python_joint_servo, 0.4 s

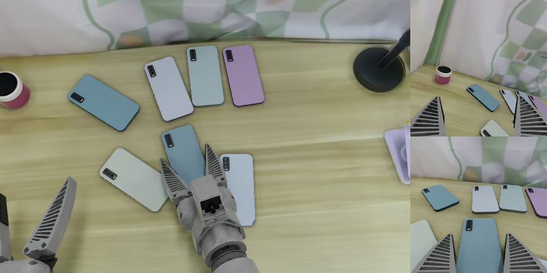R joints -85 -23 -38 -136 28 -46 -38, 457 28 27, 81 27 -52, 31 -95 0, 85. L joints 140 -18 -9 -168 -17 31 -11, 363 260 178, 94 0 -34, 12 -94 31, 119. Camera 255 13 773, 31 -3 -95, -2 -100 3
right.servo_j([-1.483, -0.399, -0.670, -2.367, 0.492, -0.805, -0.670])
right.gripper.move(0.085)
left.servo_j([2.445, -0.320, -0.157, -2.928, -0.290, 0.542, -0.195])
left.gripper.move(0.119)

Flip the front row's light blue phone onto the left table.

right.servo_j([-1.489, -0.413, -0.677, -2.345, 0.479, -0.771, -0.658])
right.gripper.move(0.087)
